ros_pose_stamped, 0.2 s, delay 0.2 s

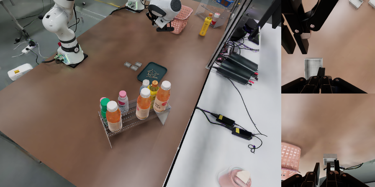R 496 -55 254, -42 57 -70, -80 -60 -1, 16. L 432 -25 223, 5 -5 -100, -80 -60 -1, 1. Camera 888 -1139 884, -24 54 -81, 87 49 6
right_pose: {position: {x: 0.4955, y: -0.0548, z: 0.2539}, orientation: {x: -0.826, y: 0.411, z: 0.344, w: 0.175}}
right_gripper: {position: 0.0162}
left_pose: {position: {x: 0.4317, y: -0.0249, z: 0.2228}, orientation: {x: 0.893, y: -0.448, z: 0.035, w: 0.013}}
left_gripper: {position: 0.0011}

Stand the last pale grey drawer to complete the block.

right_pose: {position: {x: 0.4953, y: -0.0550, z: 0.2537}, orientation: {x: -0.826, y: 0.412, z: 0.343, w: 0.174}}
right_gripper: {position: 0.0164}
left_pose: {position: {x: 0.4320, y: -0.0283, z: 0.2216}, orientation: {x: 0.892, y: -0.450, z: 0.033, w: 0.020}}
left_gripper: {position: 0.0008}
